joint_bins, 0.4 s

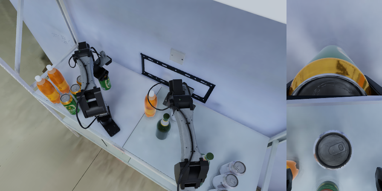R joints 54 120 124 -70 16 32, 320 59 204, 45 15 -88, 33 -95 0, 96. L joints 67 66 64 -75 16 54, 125 489 179, 34 9 -94, 20 -98 -2, 66. Camera -83 -144 1029, 31 38 -87, 78 -63 0

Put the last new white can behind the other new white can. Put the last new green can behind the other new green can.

128 128 128 128 128 128 253 147 149 140 141 125 117 64
